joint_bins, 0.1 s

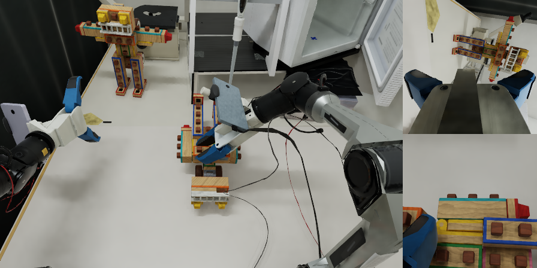R joints 6 93 -67 50 64 38, 306 -52 133, 1 71 -70, 100 -1 0, 29. L joints 4 70 -28 34 -18 12, 421 248 175, 94 -12 -33, 35 13 93, 47. Camera -136 -16 705, 66 -5 -75, -3 -100 5

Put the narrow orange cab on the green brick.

128 129 129 129 127 127 0 128 128 128 128 128 128 85
